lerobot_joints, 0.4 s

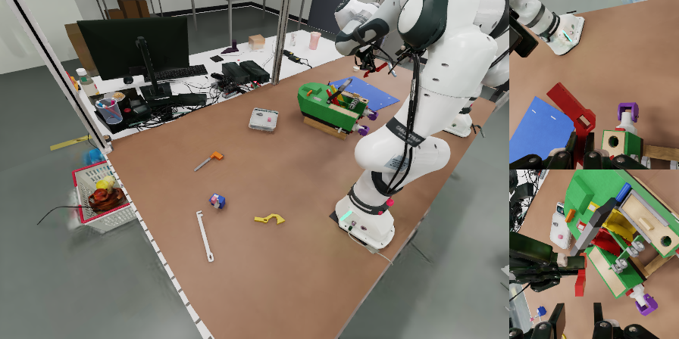R joints 35 -28 25 -145 30 163 70, 292 -43 408, 40 59 -70, -38 -59 -71, 30. L joints -40 6 0 -111 -51 113 151, 361 17 337, -39 -60 -69, -34 80 -50, 10. Camera -50 1170 752, 47 -48 -74, -66 -75 7
{"right_j1.pos": 34.7, "right_j2.pos": -28.2, "right_j3.pos": 24.9, "right_j4.pos": -145.3, "right_j5.pos": 30.1, "right_j6.pos": 163.1, "right_j7.pos": 69.6, "right_grip.pos": 34, "left_j1.pos": -40.2, "left_j2.pos": 5.9, "left_j3.pos": 0.3, "left_j4.pos": -111.1, "left_j5.pos": -51.1, "left_j6.pos": 112.8, "left_j7.pos": 151.0, "left_grip.pos": 11}

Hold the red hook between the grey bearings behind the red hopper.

{"right_j1.pos": 34.7, "right_j2.pos": -28.2, "right_j3.pos": 24.9, "right_j4.pos": -145.2, "right_j5.pos": 30.1, "right_j6.pos": 163.1, "right_j7.pos": 69.5, "right_grip.pos": 34, "left_j1.pos": -40.7, "left_j2.pos": 4.7, "left_j3.pos": 0.2, "left_j4.pos": -112.3, "left_j5.pos": -50.1, "left_j6.pos": 113.6, "left_j7.pos": 148.3, "left_grip.pos": 0}
